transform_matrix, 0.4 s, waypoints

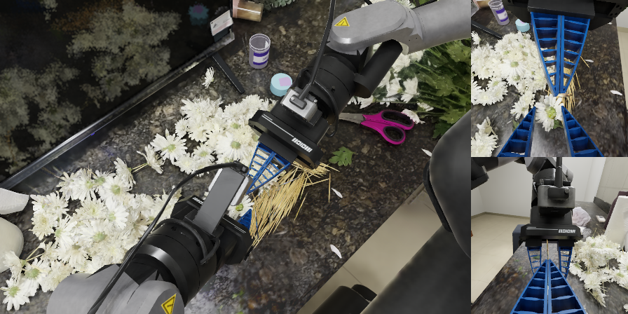R 292 47 160, -21 96 -17, 97 23 9, 1. L 294 71 101, 22 -72 -66, -96 -29 1, 35. Camera 144 200 675, 35 -29 -89, -65 -76 0
right matrix: -0.127 0.969 -0.212 0.292 0.146 0.230 0.962 0.047 0.981 0.091 -0.171 0.160; gripper: 0.001
left matrix: 0.198 -0.956 0.217 0.294 -0.625 -0.293 -0.724 0.071 0.755 0.008 -0.655 0.101; gripper: 0.035

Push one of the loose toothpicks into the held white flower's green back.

right matrix: -0.144 0.966 -0.214 0.289 0.153 0.236 0.960 0.067 0.978 0.106 -0.182 0.151; gripper: 0.000
left matrix: 0.197 -0.955 0.220 0.293 -0.633 -0.296 -0.716 0.072 0.749 0.001 -0.663 0.100; gripper: 0.033
